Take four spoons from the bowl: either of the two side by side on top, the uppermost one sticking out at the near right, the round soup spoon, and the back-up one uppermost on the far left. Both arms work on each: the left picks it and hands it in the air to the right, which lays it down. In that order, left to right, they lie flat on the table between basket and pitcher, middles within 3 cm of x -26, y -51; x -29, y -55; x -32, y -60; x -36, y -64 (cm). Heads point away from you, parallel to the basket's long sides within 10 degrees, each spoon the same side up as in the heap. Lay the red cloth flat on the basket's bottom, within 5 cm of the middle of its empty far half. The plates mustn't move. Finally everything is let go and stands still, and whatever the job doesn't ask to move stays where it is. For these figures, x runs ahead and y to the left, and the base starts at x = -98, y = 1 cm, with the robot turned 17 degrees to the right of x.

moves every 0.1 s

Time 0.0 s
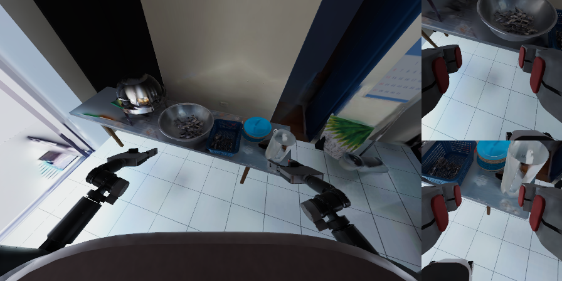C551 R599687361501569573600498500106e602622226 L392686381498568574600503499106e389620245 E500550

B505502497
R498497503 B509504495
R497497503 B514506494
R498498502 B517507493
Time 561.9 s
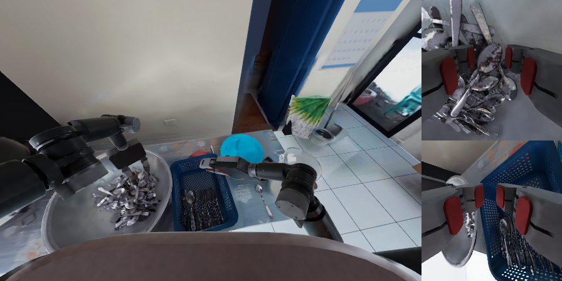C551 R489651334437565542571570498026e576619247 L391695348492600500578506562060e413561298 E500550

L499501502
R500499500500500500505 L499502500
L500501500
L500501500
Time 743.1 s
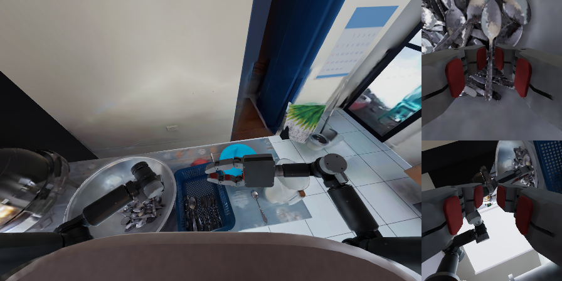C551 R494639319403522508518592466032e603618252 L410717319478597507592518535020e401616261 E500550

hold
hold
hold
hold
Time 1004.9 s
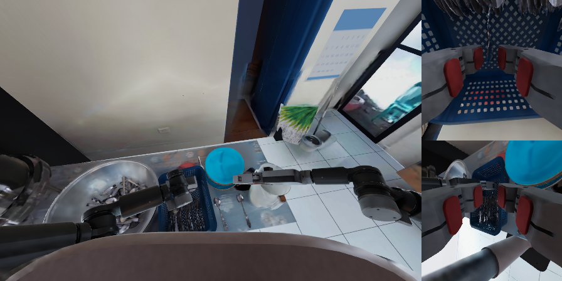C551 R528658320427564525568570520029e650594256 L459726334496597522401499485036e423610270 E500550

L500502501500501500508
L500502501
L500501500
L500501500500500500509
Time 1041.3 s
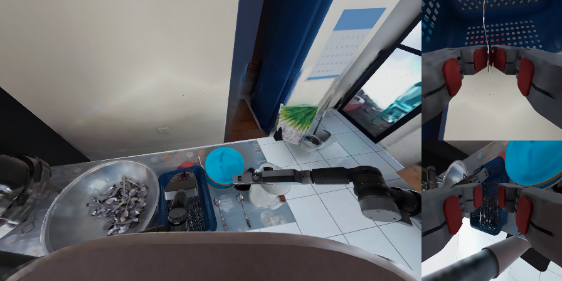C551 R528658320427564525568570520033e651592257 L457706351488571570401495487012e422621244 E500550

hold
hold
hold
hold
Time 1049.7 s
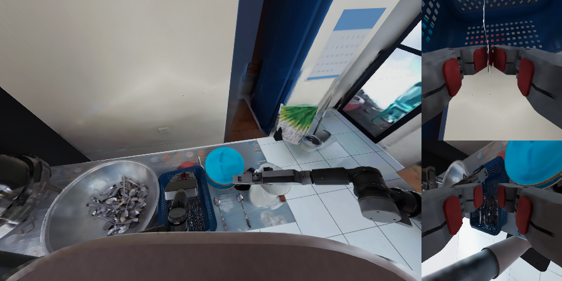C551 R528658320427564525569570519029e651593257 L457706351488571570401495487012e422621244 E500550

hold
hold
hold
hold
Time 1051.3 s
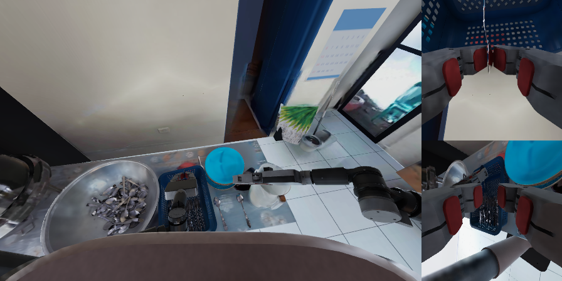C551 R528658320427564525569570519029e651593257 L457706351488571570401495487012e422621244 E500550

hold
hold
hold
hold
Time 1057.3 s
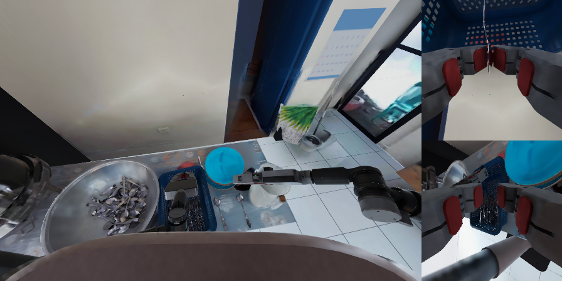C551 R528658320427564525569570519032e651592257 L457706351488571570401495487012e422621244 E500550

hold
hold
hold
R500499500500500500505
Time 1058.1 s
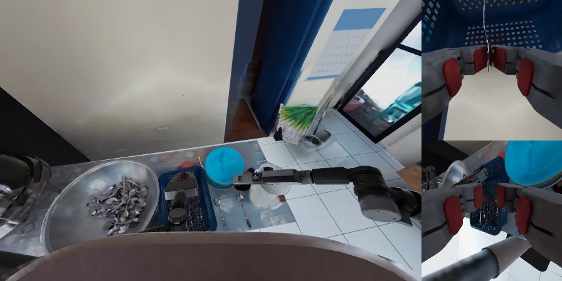C551 R528658320427564525569570520031e651592257 L457706351488571570401495487012e422621244 E500550

hold
R500499500500500500506
hold
hold
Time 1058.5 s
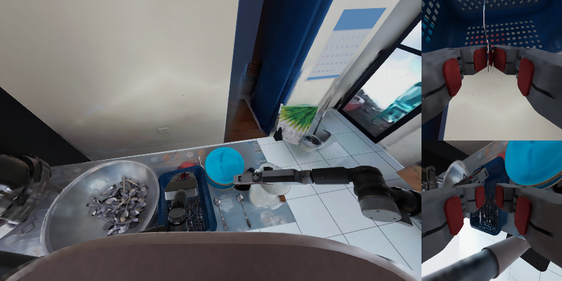C551 R528658320427564525569570520028e651592257 L457706351488571570401495487012e422621244 E500550

hold
hold
hold
hold
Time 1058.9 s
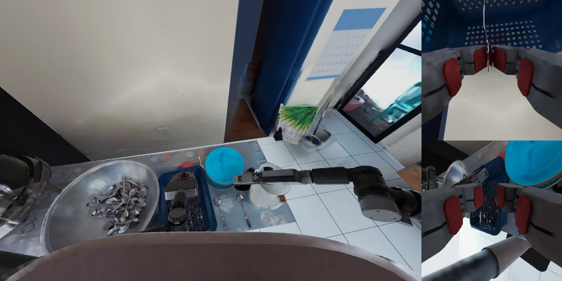C551 R528658320427564525569570520031e651592257 L457706351488571570401495487012e422621244 E500550

hold
hold
hold
R500500500500500500505 L501493495
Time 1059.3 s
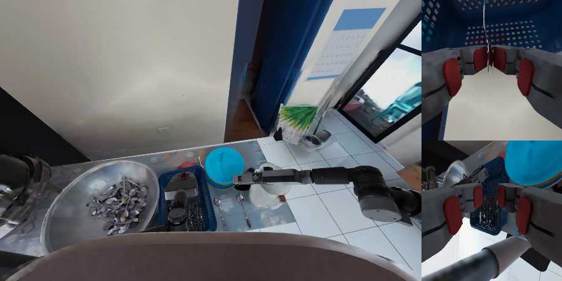C551 R528658320427564525569570520030e651592257 L457706350488571570401495487012e422621244 E500550

L500487490
L500485487
R500500500500500500506 L500485487
L501492493
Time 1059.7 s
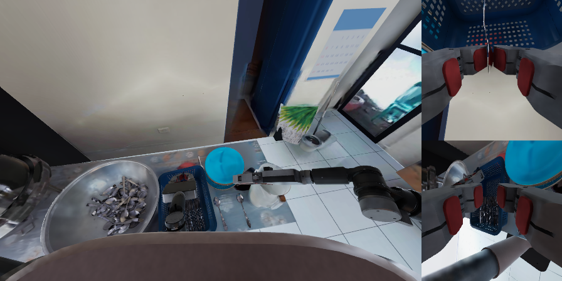C551 R528658320427564525568570520031e651592257 L456700346488571569401495487012e421622239 E500550

L501499498
R501500500500500500506
hold
hold
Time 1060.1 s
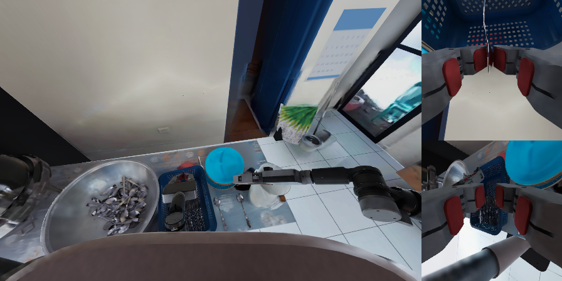C551 R528658320427564525568570520029e651592257 L457700345488571569401496487012e421622238 E500550

hold
L499499501501499499500e498500500
L497499501500495496500e498500503
L494498502499490492500e498500508
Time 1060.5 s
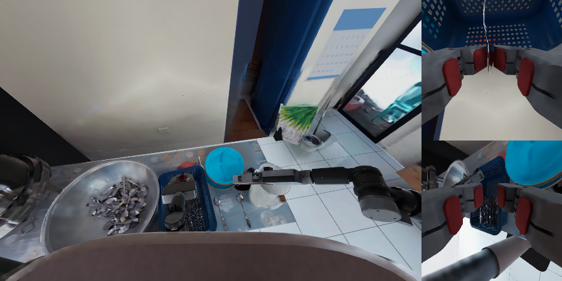C551 R528658320427564525568570520032e651592257 L456700345487572568402499482012e421622239 E500550

L493497504499485487500e496499511
L493497503498482484500e495499514
L494496502497480483500e495498517
R500500500500500500505 L497496500497478481500e495497519
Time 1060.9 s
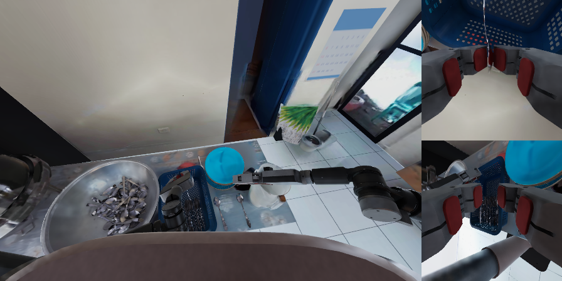C551 R528658320427564525568570520032e651592257 L452699345486578561414521454012e419622246 E500550

L501496497496477480500e494497520
L504496493494477480500e494495522
R500499500500500500505 L508495489493477480500e494494522
L511494485493478482500e494494522
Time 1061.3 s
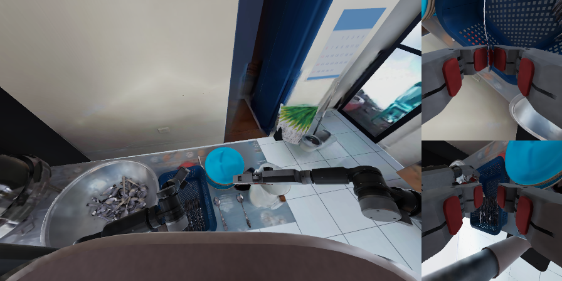C551 R528658320427564525568570520032e651592257 L454698342490586551441536428012e417620253 E500550

L512492483493479484500e494493522
R500500500500500500505 L512491482492481486500e494492521
L512491481492484488500e495492520
L510491481492486490500e495492517
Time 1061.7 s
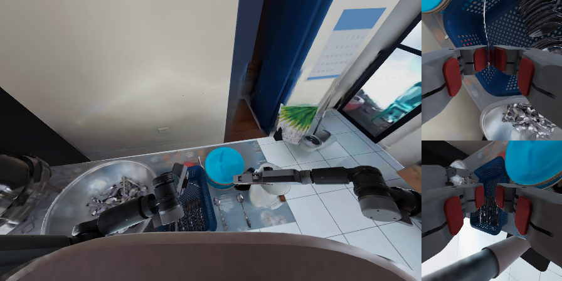C551 R528658320427564525568570520027e651592257 L459695333497592538473536411012e415617262 E500550

L507491482493488493500e496493515
L506491485495491495500e496494512
L504494488496494496500e497496508
L501497494498496498500e498498504
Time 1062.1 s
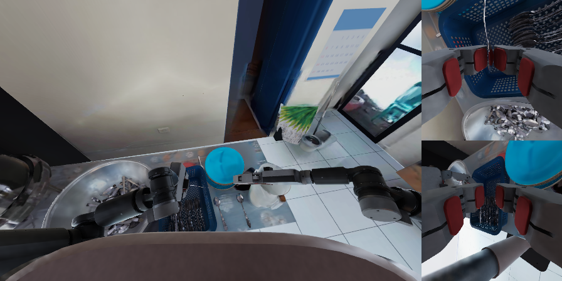C551 R528658320427564525568570520029e651592257 L462692326500596529489529405012e413615267 E500550

R500500500500500500505 L500498499e499498502
L500499500
hold
R500499500500500500506
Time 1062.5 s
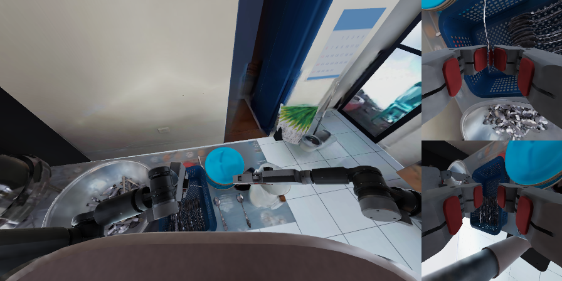C551 R528658320427564525568570520032e651592257 L462692326500596529490529405012e413614268 E500550

hold
hold
R500500500500500500505
hold
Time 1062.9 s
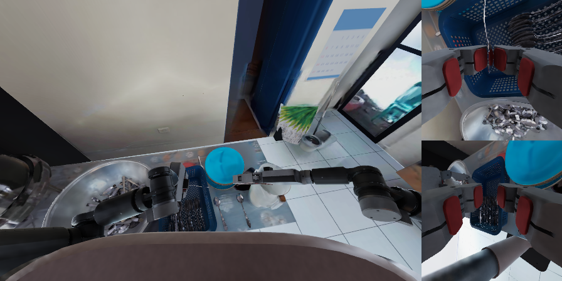C551 R528658320427564525568570520029e651592257 L462692326500596529490529405012e413614268 E500550

hold
hold
R500500500500500500505
hold
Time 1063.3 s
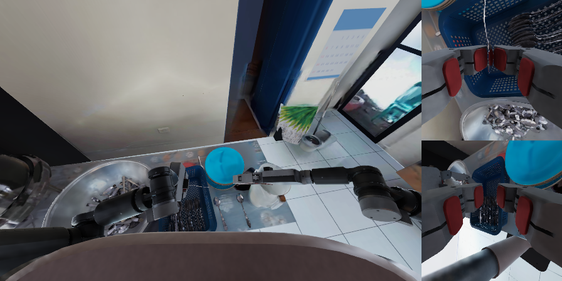C551 R528658320427564525568570520030e651592257 L462692326500596529490529405012e413614268 E500550

hold
R500500500500500500506
hold
hold
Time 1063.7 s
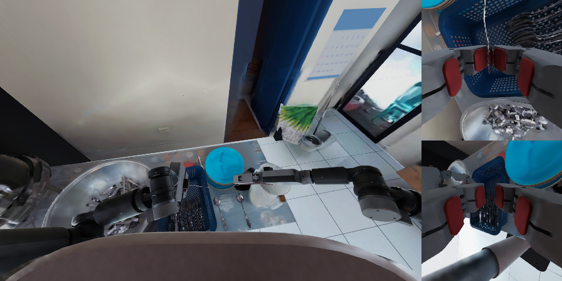C551 R528658320427564525568570520028e651592257 L462692326500596529490529405012e413614268 E500550

R500500500500500500506
hold
hold
R500499500500500500505
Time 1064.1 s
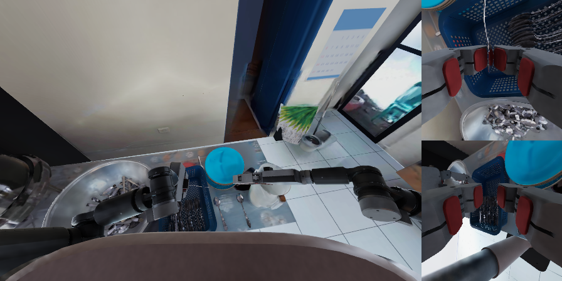C551 R528658320427564525568570520032e651592257 L462692326500596529490529405012e413614268 E500550

hold
hold
hold
hold
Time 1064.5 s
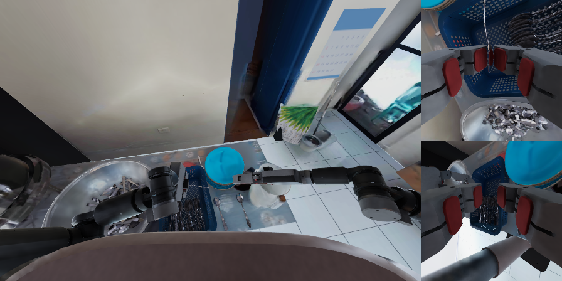C551 R528658320427564525568570520030e651592257 L462692326500596529490529405012e413614268 E500550

hold
hold
hold
hold
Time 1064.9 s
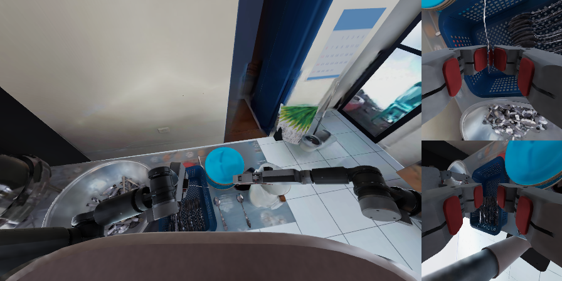C551 R528658320427564525568570520028e651592257 L462692326500596529490529405012e413614268 E500550

hold
R501500500500500500505
hold
hold
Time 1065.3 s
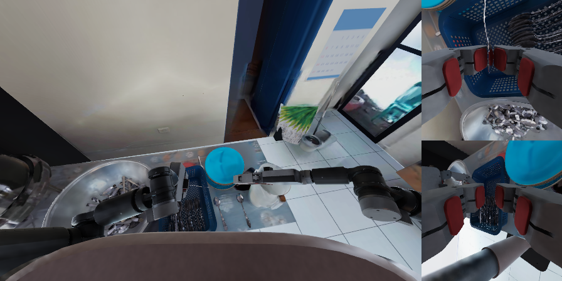C551 R528658320427564525568570520028e651592257 L462692326500596529490529405012e413614268 E500550

R500500500500500500505
hold
hold
hold
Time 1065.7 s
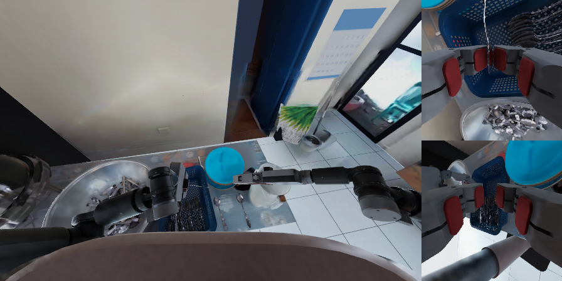C551 R528658320427564525568570520030e651592257 L462692326500596529490529405012e413614268 E500550

R500500500500500500505
hold
hold
R500500500500500500507
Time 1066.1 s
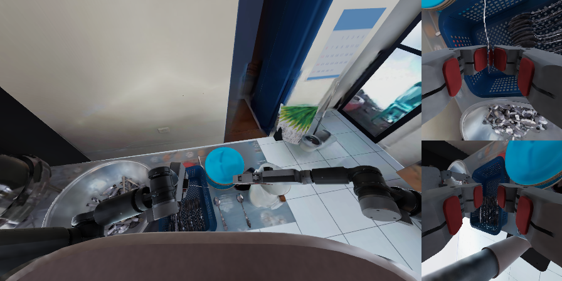C551 R528658320427564525568570520032e651592257 L462692326500596529490529405012e413614268 E500550

hold
hold
R500499500500500500505
hold
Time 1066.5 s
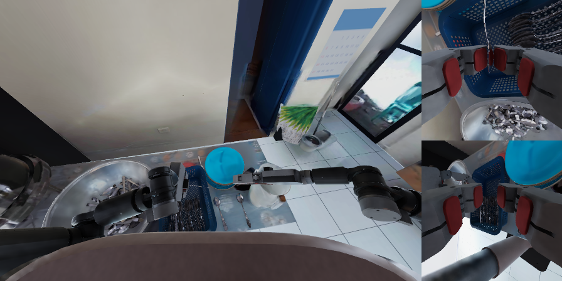C551 R528658320427564525568570520028e651592257 L462692326500596529490529405012e413614268 E500550

hold
hold
R500500500500500500505
hold
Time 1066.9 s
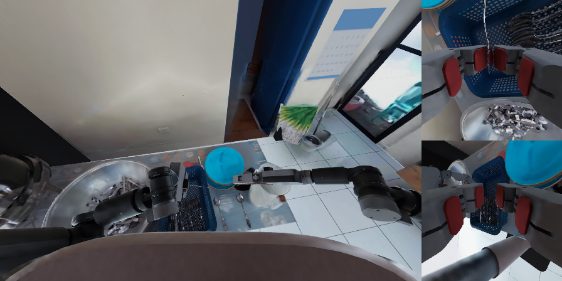C551 R528658320427564525568570520027e651592257 L462692326500596529490529405012e413614268 E500550

hold
R500500500500500500505
hold
hold
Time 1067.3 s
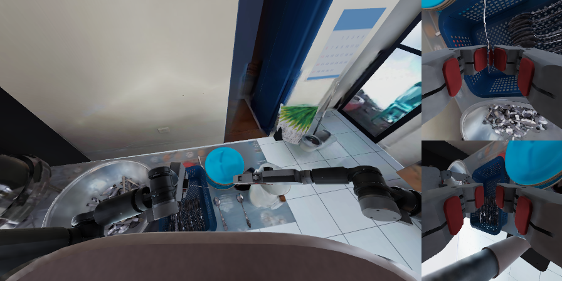C551 R528658320427564525568570520030e651592257 L462692326500596529490529405012e413614268 E500550

R500500500500500500506
hold
hold
R500499500500500500506
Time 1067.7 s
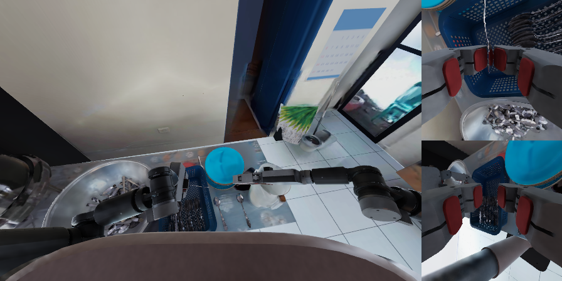C551 R528658320427564525568570520033e651592257 L462692326500596529490529405012e413614268 E500550

hold
hold
R500500500500500500505
hold
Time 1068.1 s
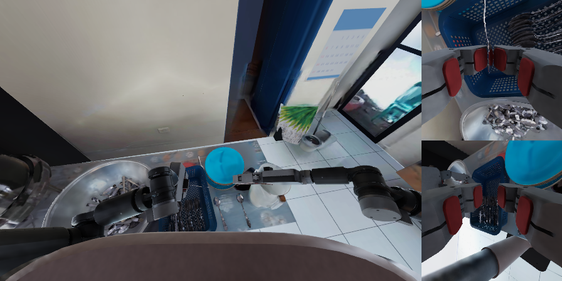C551 R528658320427564525568570520030e651592257 L462692326500596529490529405012e413614268 E500550

hold
hold
hold
hold
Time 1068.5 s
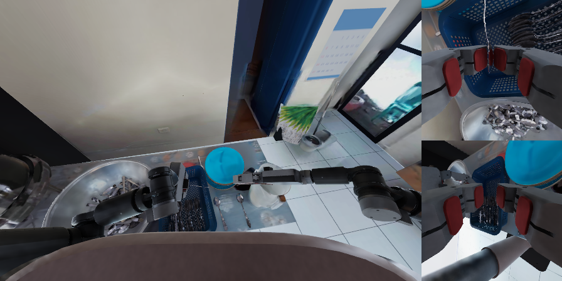C551 R528658320427564525568570520027e651592257 L462692326500596529490529405012e413614268 E500550

hold
R500500500500500500506
hold
hold
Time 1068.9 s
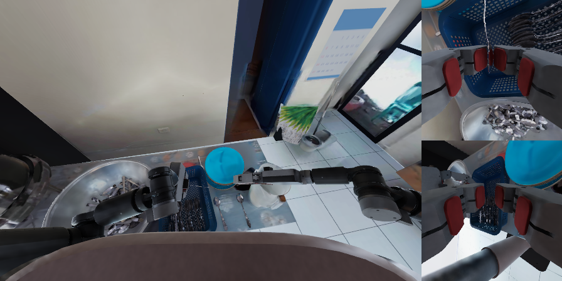C551 R528658320427564525568570520028e651592257 L462692326500596529490529405012e413614268 E500550

R500500499500500500506
hold
hold
R500500500500500500505
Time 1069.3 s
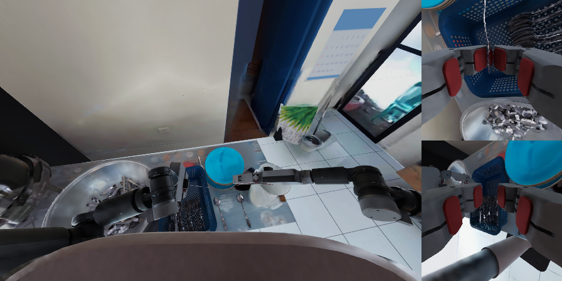C551 R528658320427564525568570520032e651592257 L462692326500596529490529405012e413614268 E500550

hold
hold
hold
R495498500494506500505
